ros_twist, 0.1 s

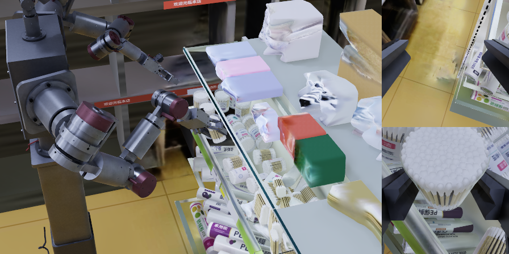R 521 -51 65, 65 25 -72, 71 -54 45, 46. L 437 291 112, 66 23 -71, 31 -95 -1, 70. Camera -2 -1525 1283, 22 76 -61, 96 -28 0

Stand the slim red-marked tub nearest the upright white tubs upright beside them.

right_twist: {linear: {x: 0.008, y: 0.031, z: -0.024}, angular: {x: 1.05, y: 0.38, z: -1.04}}
right_gripper: {position: 0.033}
left_twist: {linear: {x: 0.000, y: 0.000, z: 0.000}, angular: {x: 0.00, y: 0.00, z: 0.00}}
left_gripper: {position: 0.071}
